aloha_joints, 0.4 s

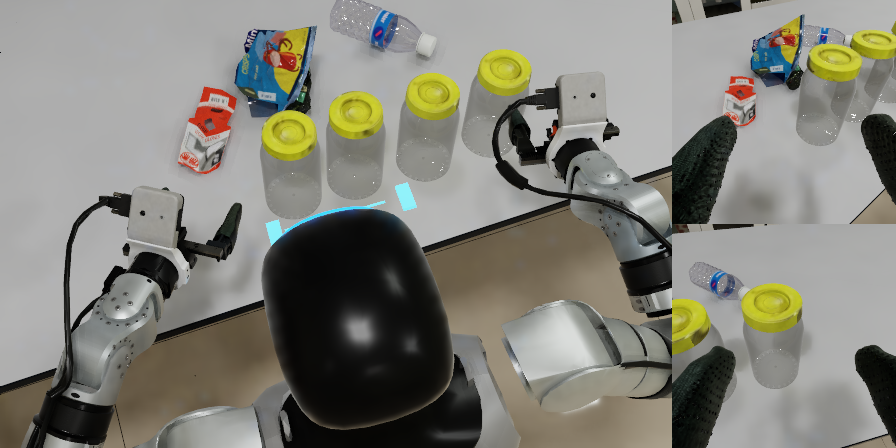R joints 4 -49 -25 -25 70 50 -22, 331 -313 186, 92 -14 -36, -15 -99 0, 74. L joints -9 62 3 -39 -71 44 8, 316 114 180, 81 -50 -29, -52 -85 2, 73. Camera -213 107 967, 50 -15 -85, -28 -96 0
[-0.165, 1.079, 0.053, -0.687, -1.237, 0.770, 0.146, 0.99, 0.067, -0.856, -0.438, -0.443, 1.221, 0.864, -0.391, 1.00]

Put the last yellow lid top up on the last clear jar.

done
